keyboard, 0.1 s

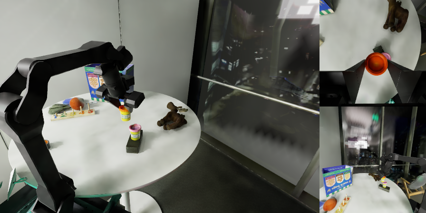R -128 290 558, 16 93 34, 89 1 -45, 48. Camera 452, 2 44 90, 100 -4 0

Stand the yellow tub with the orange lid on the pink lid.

> d5 f1 s2 e1 x5
